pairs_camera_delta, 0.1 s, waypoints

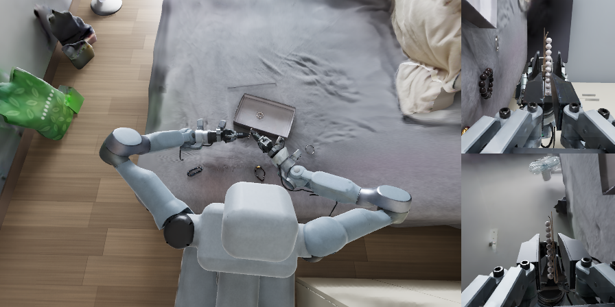R 103 -102 1107, -68 -69 26, 0 35 94, 19. L 81 -89 1104, 100 -5 3, 1 -35 -94, 8. Camera 1149, 1 -35 -94

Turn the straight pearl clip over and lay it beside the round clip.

R: position x=-1 y=+1 z=+1 rotation rx=-0.2 ry=-0.2 rz=-0.2 grip=-1 | L: position x=+0 y=+0 z=+1 rotation rx=-0.2 ry=+0.3 rz=+0.2 grip=-5
